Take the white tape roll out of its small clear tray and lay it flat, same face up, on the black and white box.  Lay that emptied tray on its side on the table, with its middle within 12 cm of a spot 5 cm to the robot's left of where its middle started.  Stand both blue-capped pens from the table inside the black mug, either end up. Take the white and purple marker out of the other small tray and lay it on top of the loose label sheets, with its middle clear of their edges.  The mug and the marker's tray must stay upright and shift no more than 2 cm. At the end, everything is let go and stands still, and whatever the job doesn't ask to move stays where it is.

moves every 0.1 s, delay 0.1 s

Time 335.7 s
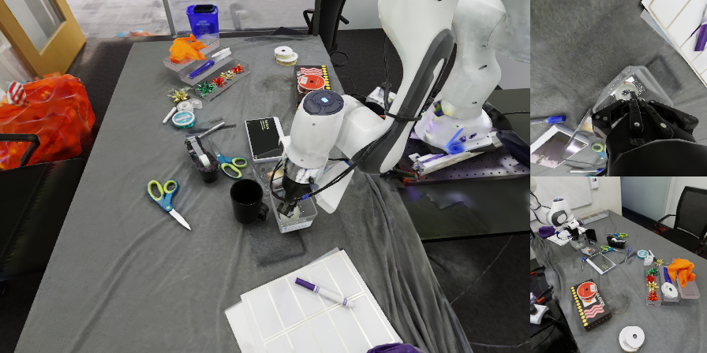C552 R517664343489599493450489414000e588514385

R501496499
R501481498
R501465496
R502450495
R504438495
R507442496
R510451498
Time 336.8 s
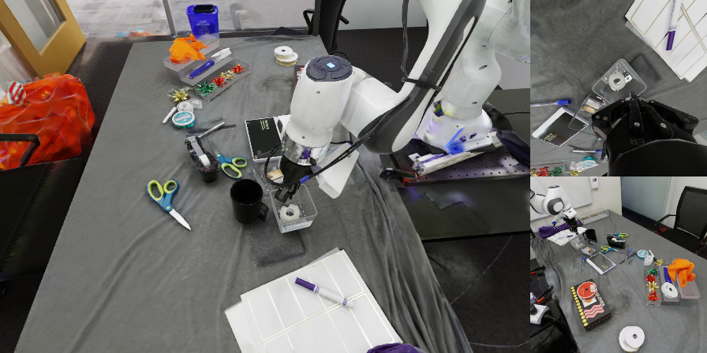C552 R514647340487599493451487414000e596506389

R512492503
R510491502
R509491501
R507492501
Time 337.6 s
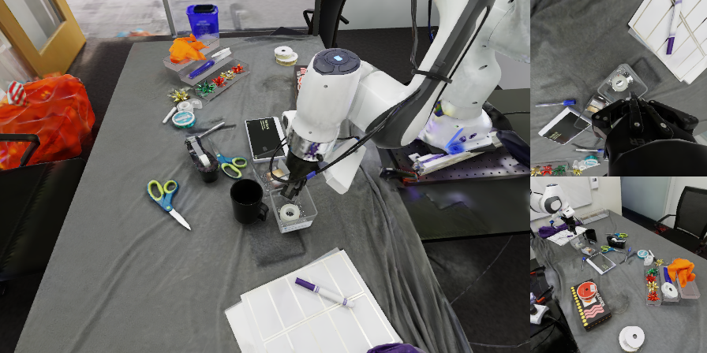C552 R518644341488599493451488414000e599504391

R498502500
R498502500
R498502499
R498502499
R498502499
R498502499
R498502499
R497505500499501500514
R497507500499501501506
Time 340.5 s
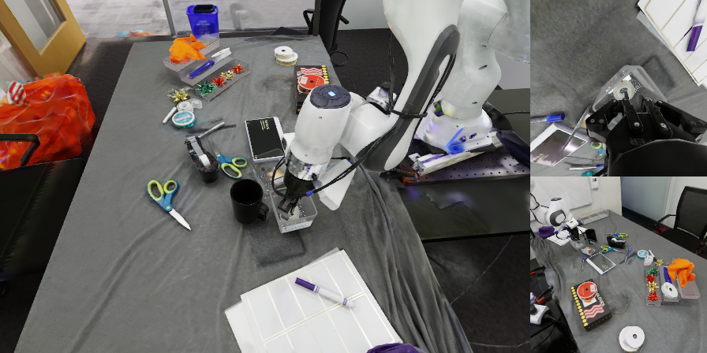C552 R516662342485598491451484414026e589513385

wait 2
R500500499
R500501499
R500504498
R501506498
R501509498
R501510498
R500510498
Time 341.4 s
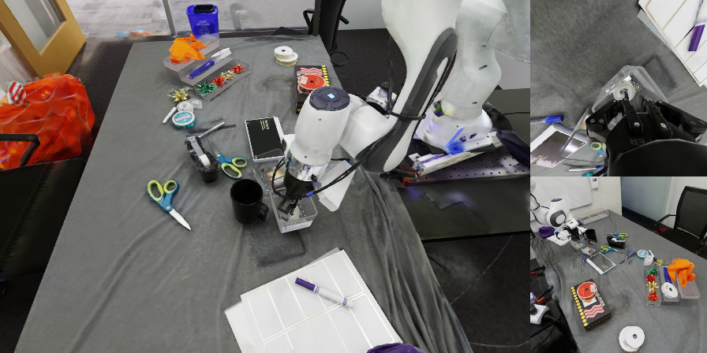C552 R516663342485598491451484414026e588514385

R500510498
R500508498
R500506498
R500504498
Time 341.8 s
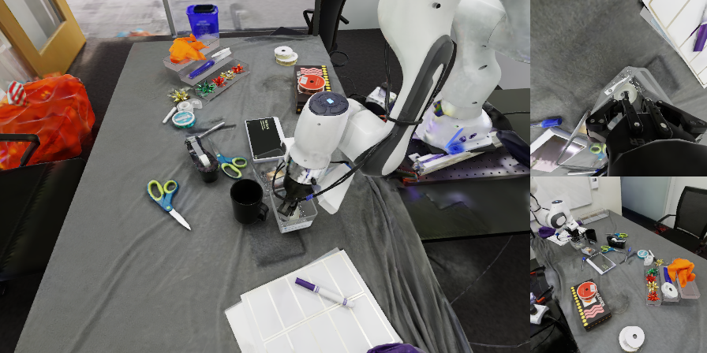C552 R516666342485598491451484414026e587515384

R500502498
R500501498
R500501498
hold
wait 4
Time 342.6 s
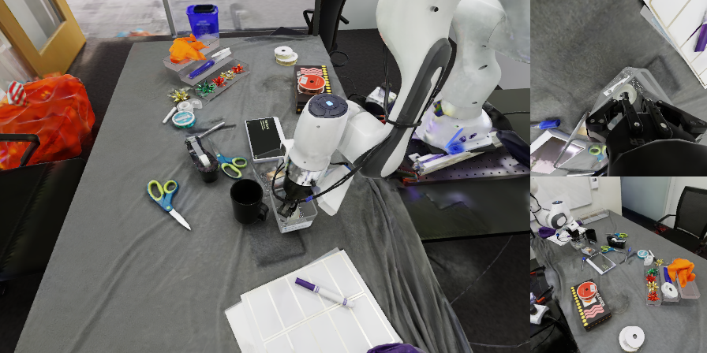C552 R516667342485598491451484414026e586516384

hold
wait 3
R500501501
R500501501500500500474
R500502500500500500474
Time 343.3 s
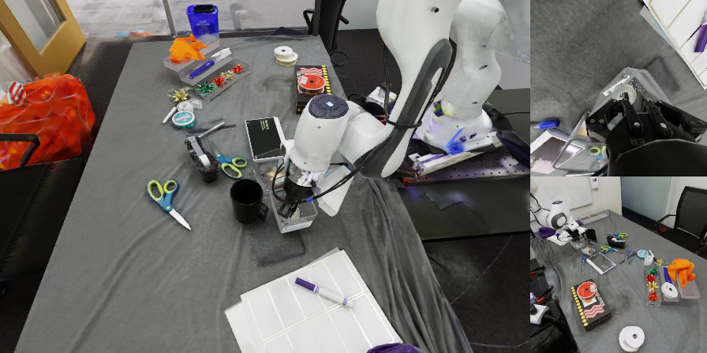C552 R516667341485598491451484414024e587516383

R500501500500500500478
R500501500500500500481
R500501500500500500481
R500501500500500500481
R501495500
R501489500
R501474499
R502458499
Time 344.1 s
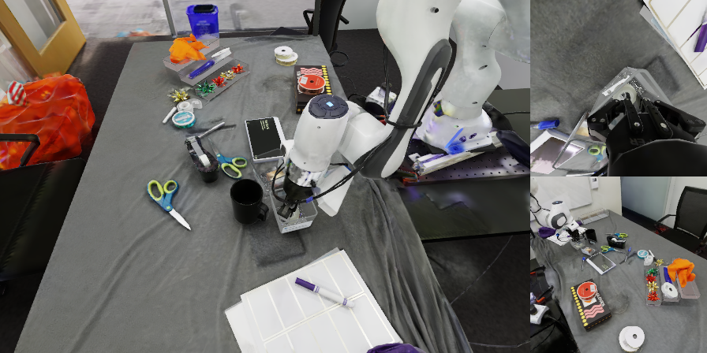C552 R516666341485598491451484414019e587515384

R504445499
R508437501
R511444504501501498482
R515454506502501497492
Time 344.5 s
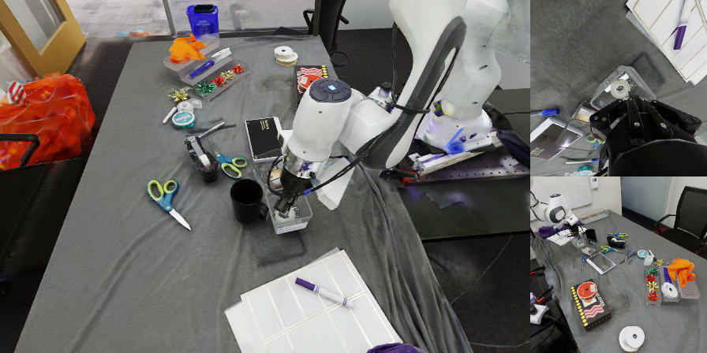C552 R513657339483598490452482414008e591511386

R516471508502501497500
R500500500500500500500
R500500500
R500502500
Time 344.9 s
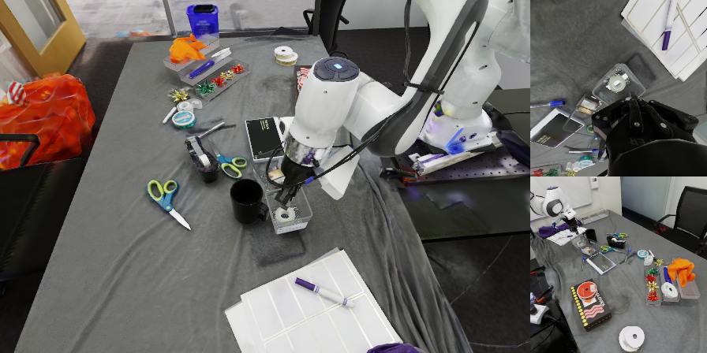C552 R513647338482598490452482414000e596506388

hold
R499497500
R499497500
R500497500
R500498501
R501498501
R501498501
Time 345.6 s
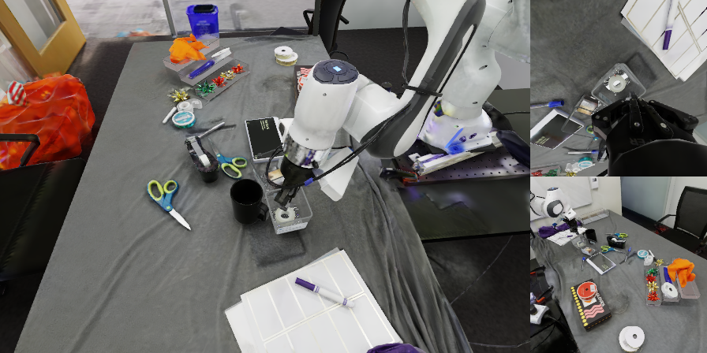C552 R513648338482598490452482414000e596507388

R501500502500500499514
R501502502500500499505
R502508505500501498514
R502513507500501498507
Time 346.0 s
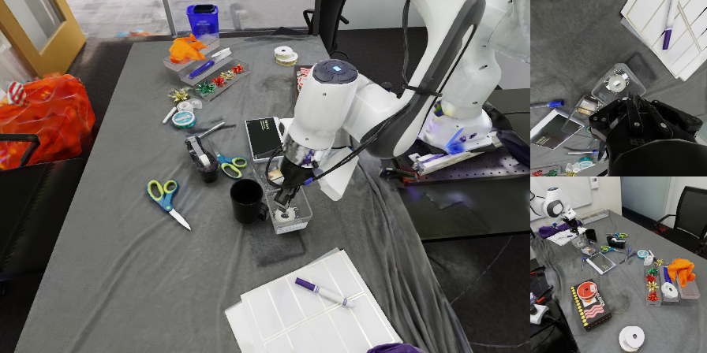C552 R513648338482598489452482414010e596507388

R502519508500501498516
R501524508500501498507
R500525506500500499506
R499525504
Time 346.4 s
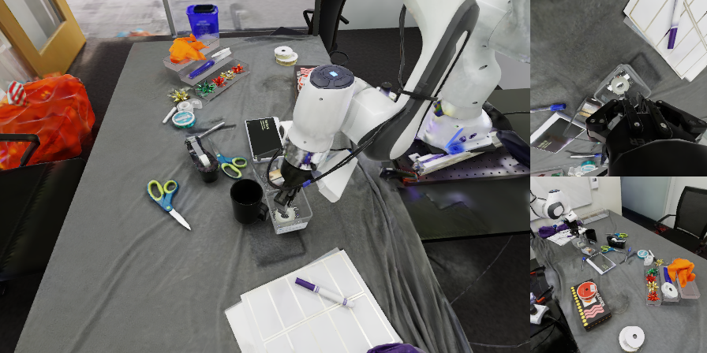C552 R514652340484598490450483415025e594508387

R498523502
R497520501
R496517500
R496515500
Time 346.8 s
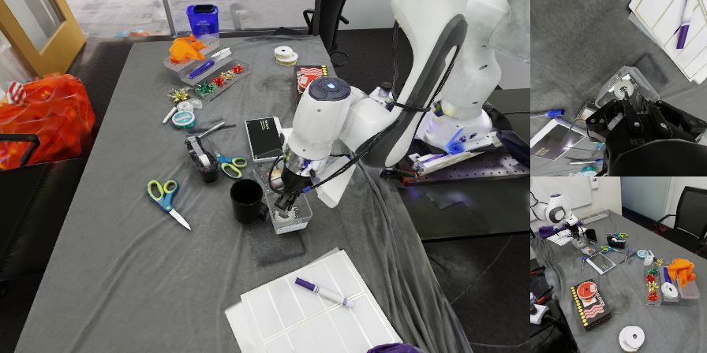C552 R514658341484598491450484415025e591511386

R496512500
R496510500
R497507500
R497505500
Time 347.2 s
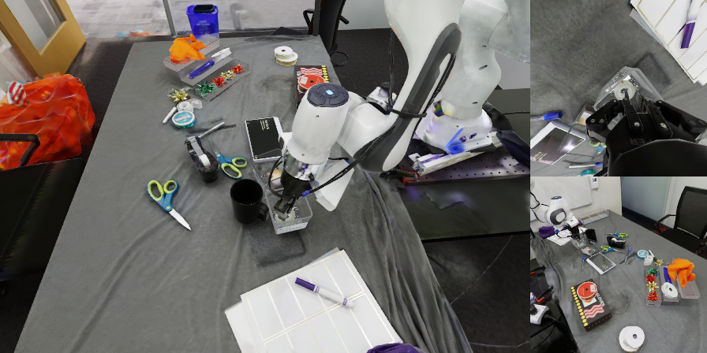C552 R514660341484598491450484415025e590513385

R497504500
R497503500
R497503500
R498503501
R498503501
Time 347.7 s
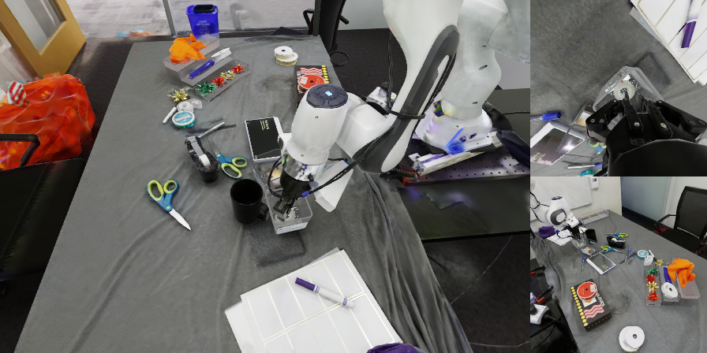C552 R514661341484598490450483415025e589513385

R499502500
hold
R501500497
R502499497
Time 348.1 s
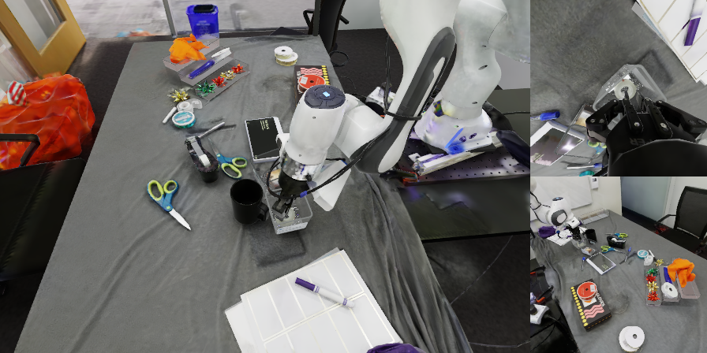C552 R513662341484598490451483415025e588514385

R502499498
hold
hold
hold
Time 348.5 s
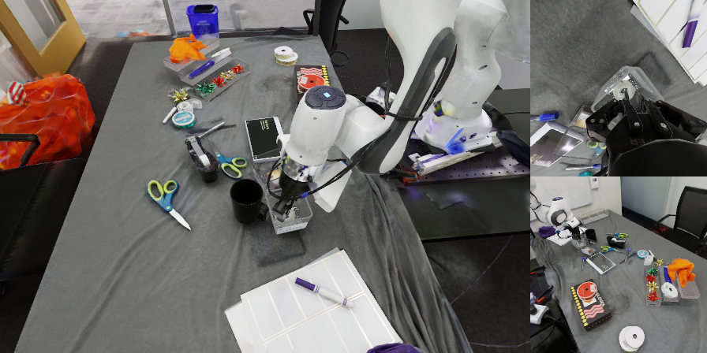C552 R513662340484598490451483415025e588514385

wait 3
R501500500
R501501500
R501503500
R501504499
R501507499
R501509498
R500510499
R500511499
R499511498
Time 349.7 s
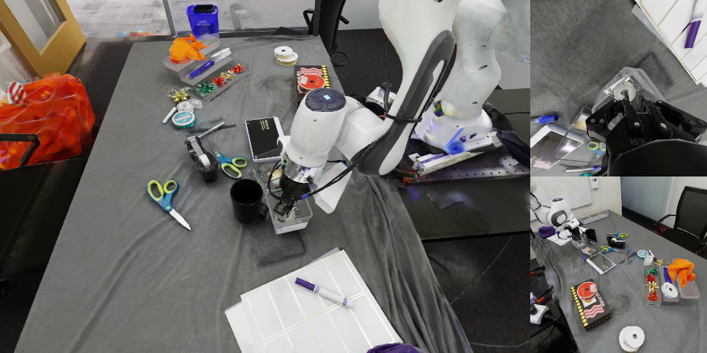C552 R514663341484598490451483415025e588515384

R498510498
R498509498
R498508498
R498506498
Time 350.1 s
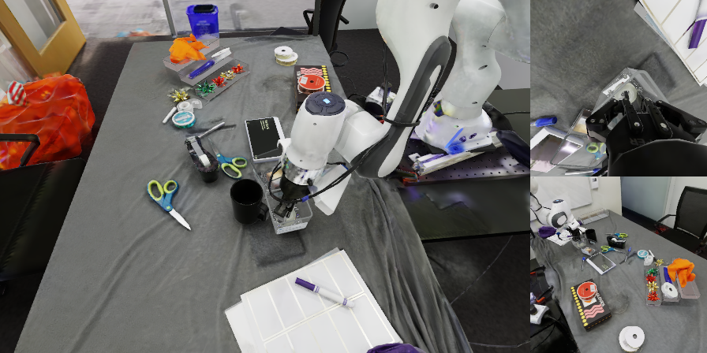C552 R514665341484598490451483415025e587516384

R498504498
R498503498
R498503498
R498503498500501500475
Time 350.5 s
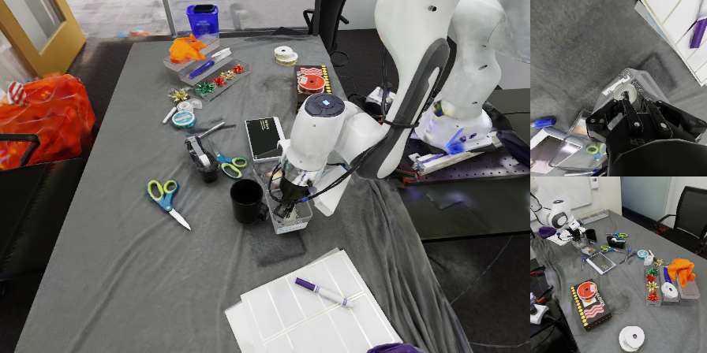C552 R514666341484598490451483415025e586516383

R499502498500501500475
R499502499500501500479
R500501499500500500481
R501501499500500500481
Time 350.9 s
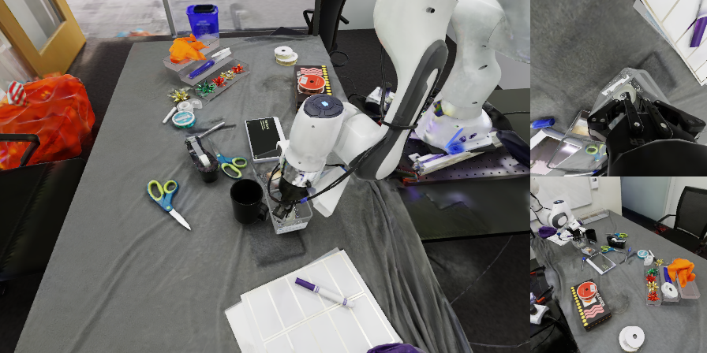C552 R513666340484598490450483415019e586517383

R501501500500500500481
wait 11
R501500500
R501499500
R502496500501500499490
R502493500
R503489500502500498490
R503486500502500497490
R503482502502501496490
R502479504502501496490
R502474504502501496490
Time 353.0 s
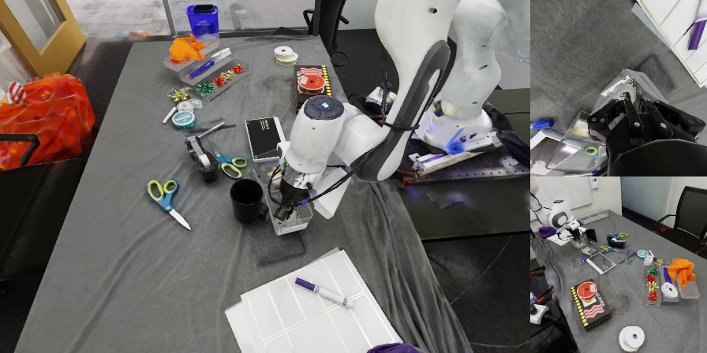C552 R514666339485598490451484415019e586516383

R502470504503501496490
R503467504503500496490
R503465504502500497490
R502463505502500497490
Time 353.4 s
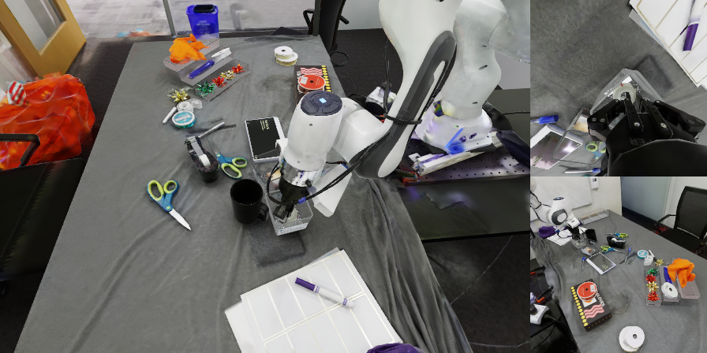C552 R514662339487599491450486414019e588514384

R502462506502501497490
R503461507502501497490
R503459507502501497490
R503459507502501497490
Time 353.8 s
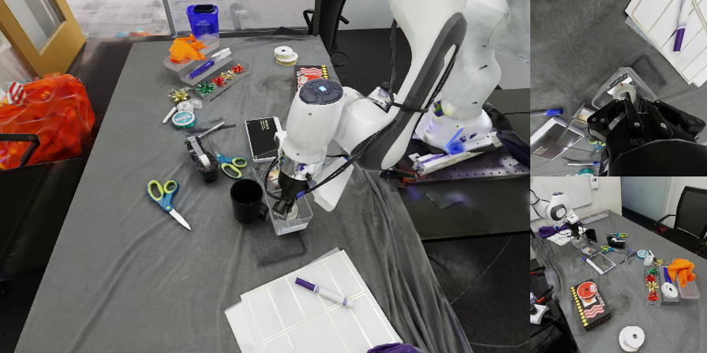C552 R514656338489599492450487414018e591511386

R503460507502501497490
R504465507502501498490
R503470507
R504477508
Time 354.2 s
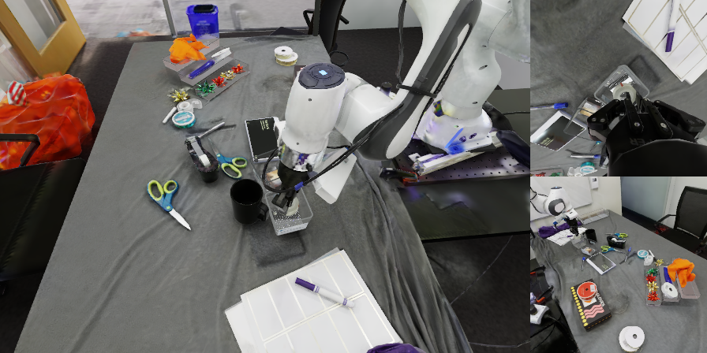C552 R514649338489599492450488414018e595508387

R504482509
R504485509
R504486509
R504486509
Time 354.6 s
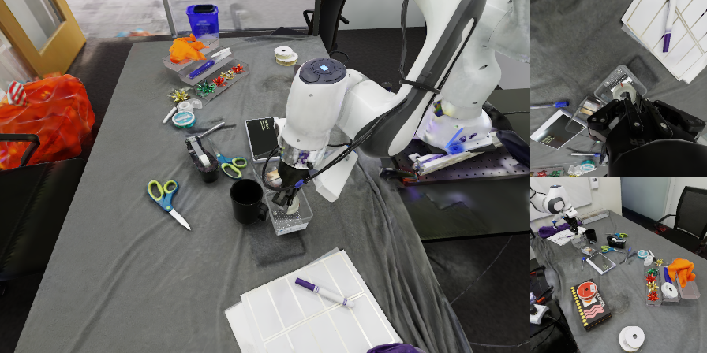C552 R514647338489599492450488414018e596507388

R503486508
R502489506
R502494504
R503499503
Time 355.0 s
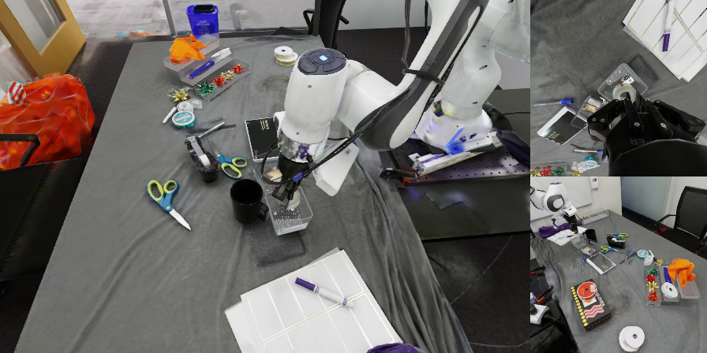C552 R514643340491599494449490415018e598505389

R502503502
R501504501
R498502500
R497501499
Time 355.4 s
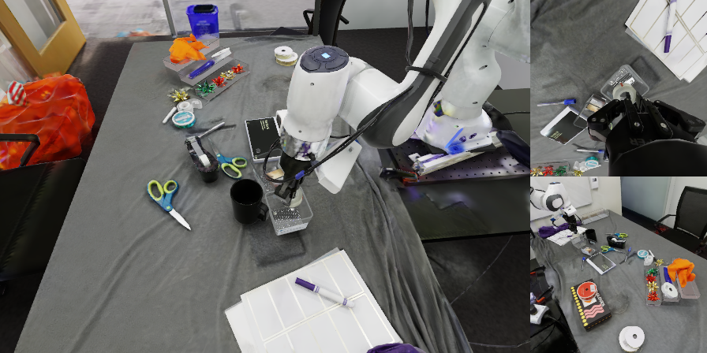C552 R516643341491599494449490415018e599504390

R496501499
R496501499
R496501499
R497501498
R497501498
R495497504
R494494510
R491486528500503501490
R489478544500505501490
R488473565500508501490
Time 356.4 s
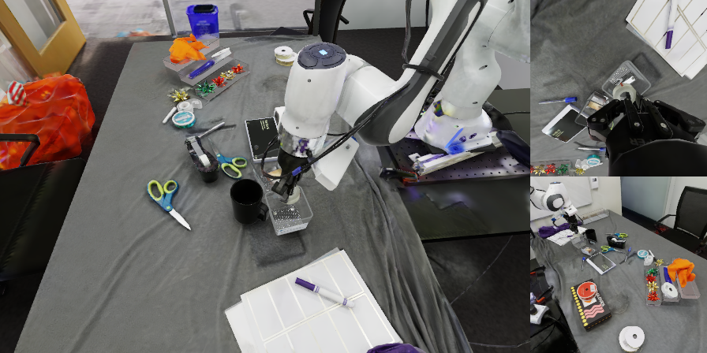C552 R513642344490599494447490416018e599504391

R490472580500510501490
R493477589499512500490
R496483591499513500490
R497490590499514500490
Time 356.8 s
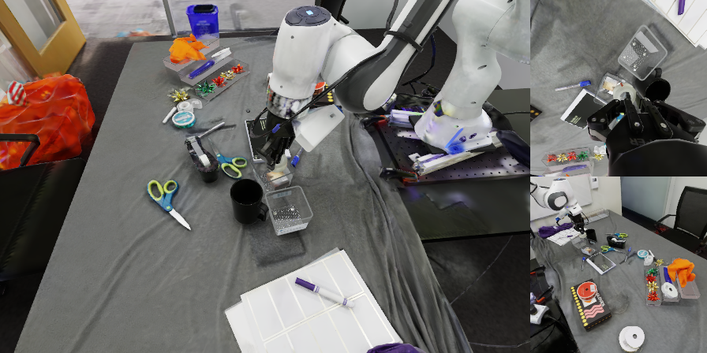C552 R506636366486599497437489423018e602500398

R497496587498514500490
R495504583497514501490
R492510581497514502490
R492524575497514503490
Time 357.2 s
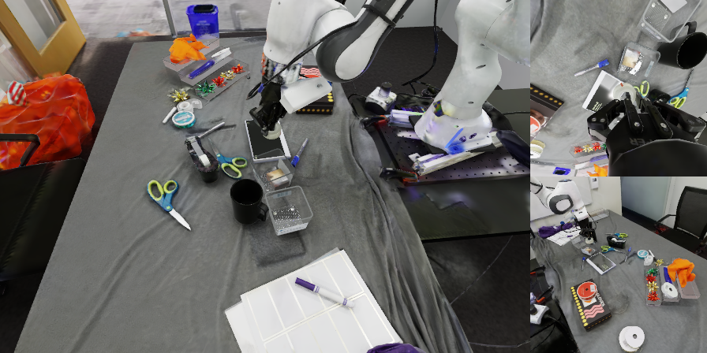C552 R503635394485599499425489434018e603499405

R490536570497514503490
R491552556497512503490
R492563545498510502490
R493564527498507501490
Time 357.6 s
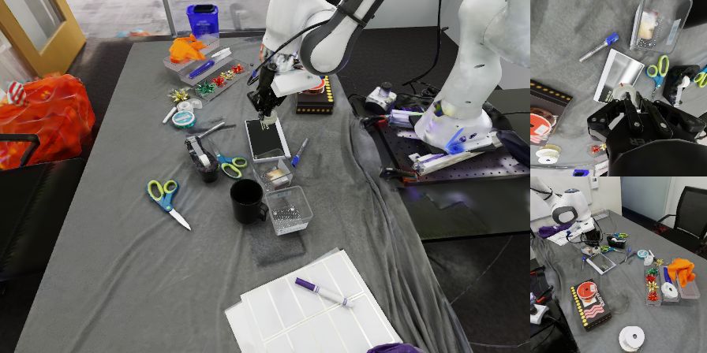C552 R501643415482598500417485447018e597502409

R493560514498504501490
R492545504
R492532500
R492519499
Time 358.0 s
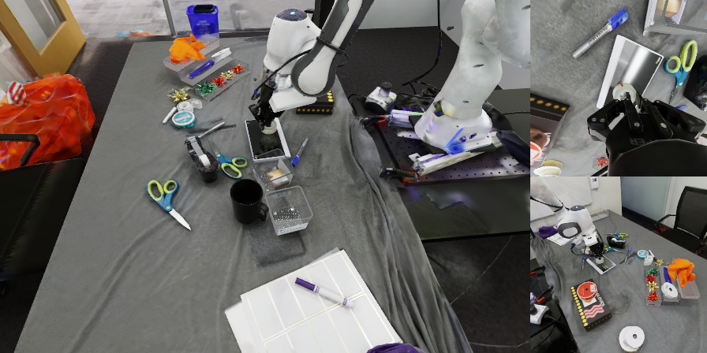C552 R501658421482598501414485451018e586509410

R493511499
R494506500
R496504500
R497503500498499501514
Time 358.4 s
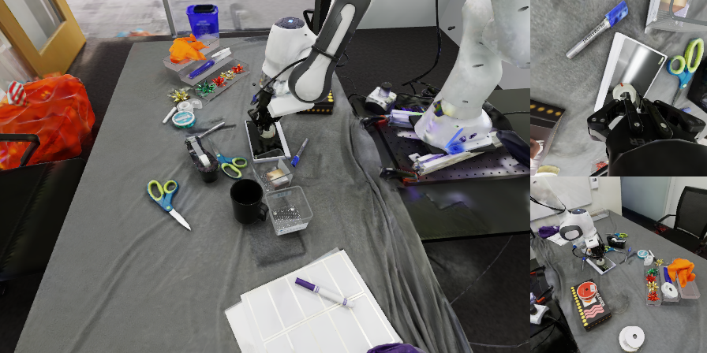C552 R500662421482598501414485451018e583512410

R497503500498499500507
R497503500498499500507
R497504500
R498504500
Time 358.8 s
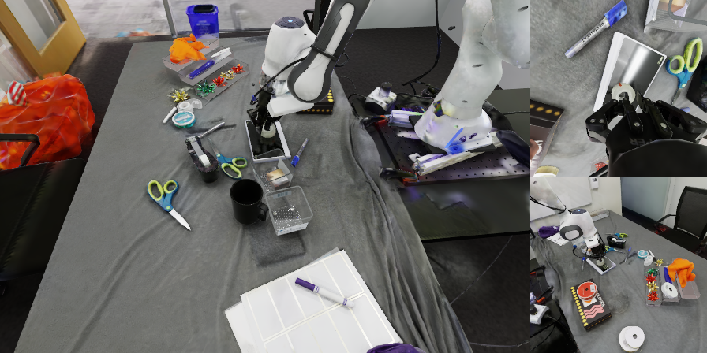C552 R499662421481598500414484451025e582512410

R499503500
R500502500
hold
hold
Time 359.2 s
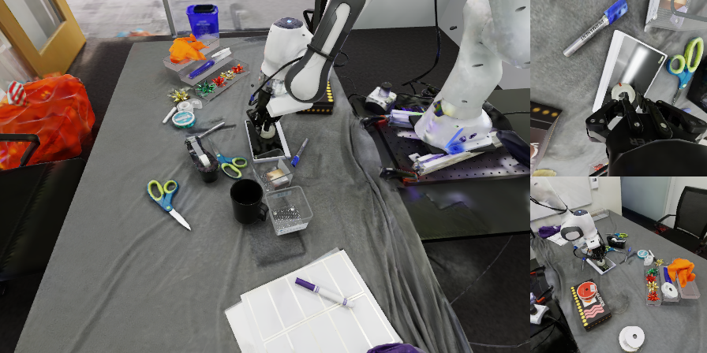C552 R499663421481598499414483451025e582513411

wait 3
R501497500
R501496500
R501488500
R501481500
R507469499498506499500
R514458498496511498500
